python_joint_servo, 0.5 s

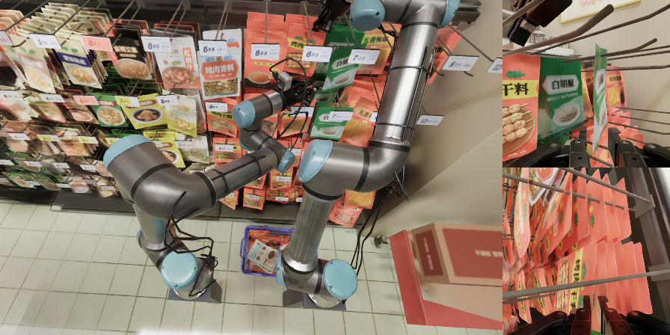R joints 81 -61 20 -77 -71 -269, 735 -151 1494, 49 26 -83, 87 -15 47, 11. L joints 48 -78 103 -201 -100 -179, 587 -156 1367, 61 -79 -8, -79 -61 0, 26. Camera -129 43 1941, 53 1 -85, 5 -100 2
right.servo_j([1.413, -1.066, 0.356, -1.350, -1.232, -4.703])
right.gripper.move(0.011)
left.servo_j([0.835, -1.358, 1.806, -3.505, -1.742, -3.124])
left.gripper.move(0.026)

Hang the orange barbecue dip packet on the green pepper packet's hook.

left.servo_j([0.827, -1.274, 1.707, -3.490, -1.742, -3.124])
